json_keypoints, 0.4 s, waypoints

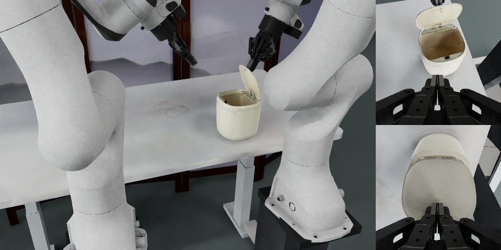R 380 -289 237, -4 46 -89, -100 -7 1, 1. L 420 -100 263, -13 -60 -79, -98 21 0, 1. Camera -666 281 705, 82 -28 -51, -32 -95 0
{"right": {"points": [384.4, -344.5, 343.2, 390.4, -288.5, 236.7, 369.2, -290.1, 236.8]}, "left": {"points": [436.3, -27.9, 357.8, 409.7, -97.6, 263.2, 430.5, -102.2, 263.1]}}

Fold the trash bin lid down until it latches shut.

{"right": {"points": [381.4, -296.9, 307.3, 387.3, -240.2, 201.3, 367.3, -241.5, 201.4]}, "left": {"points": [436.6, -27.6, 357.4, 410.5, -97.5, 262.9, 430.0, -101.8, 262.8]}}
